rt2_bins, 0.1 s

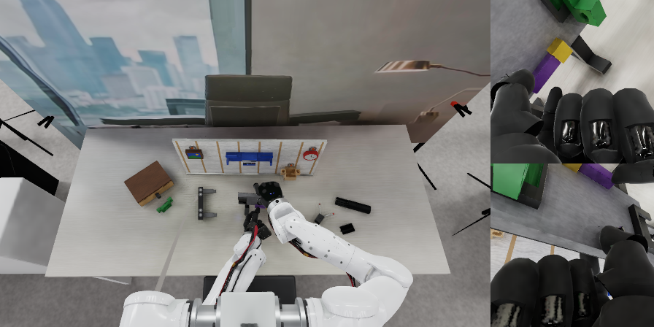R 429 -48 148, 8 49 -87, -99 13 -2, 12, tips -12 -137 189, -5 -154 187, -19 -118 105, -9 -115 98, 5 -116 88. L 396 -45 64, 96 -27 3, 3 -2 -100, 24, tips -18 139 199, -12 165 191, -13 122 113, 1 121 103, 13 122 90. Camera 22 -5 1233, 45 1 -89, -2 -100 -2

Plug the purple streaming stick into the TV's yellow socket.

0 128 128 128 128 128 128 255 128 128 128 128 128 128 128 128 128 128 128 128 128 128 128 135 129 130 128 127 129 183 128 128 128 128 128 128 128 128 128 128 128 128 128 128 128
